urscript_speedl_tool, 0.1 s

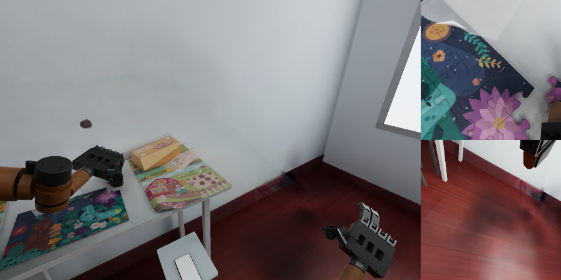R 519 672 582, -13 71 69, -99 -3 -16, 150, tips -94 -46 167, -184 -206 115, -161 -231 111, -37 -90 42, -19 -109 34. L -425 522 724, -10 99 10, -51 -14 85, 30, tips -96 82 141, -93 109 141, -66 124 145, -37 91 42, -18 109 35. Base. Camera 530, 0 41 91, 100 1 0

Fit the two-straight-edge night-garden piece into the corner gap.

speedl(in_tool([0.000, 0.000, 0.000, 0.00, 0.00, 0.00]), a=5) # right
rq_move(0) # right
set_thumb([0.000, 0.000, 0.000]) # right
set_index([0.000, 0.000, 0.000]) # right
set_middle([0.000, 0.000, 0.000]) # right
set_ring([0.000, 0.000, 0.000]) # right
set_little([0.000, 0.000, 0.000]) # right
speedl(in_tool([0.001, -0.008, -0.001, 0.00, 0.00, 0.00]), a=5) # left
rq_move(206) # left
set_thumb([0.000, 0.000, 0.000]) # left
set_index([0.000, 0.000, 0.000]) # left
set_middle([0.000, 0.000, 0.000]) # left
set_ring([0.000, 0.000, 0.000]) # left
set_little([0.000, 0.000, 0.000]) # left
set_base([0.000, 0.000, 0.00])
